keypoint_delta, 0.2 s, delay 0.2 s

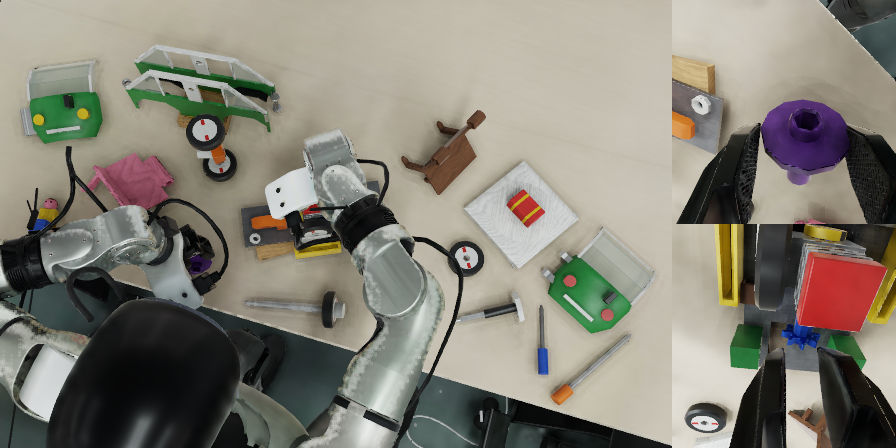R 7 854 299, 8 100 1, -28 1 96, 18. L -197 877 221, 26 96 5, -88 26 -40, 45. Camera 928, 0 95 30, 100 0 0

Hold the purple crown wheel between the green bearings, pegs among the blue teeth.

R520501488466502512470497503 L500500501539488518460511483
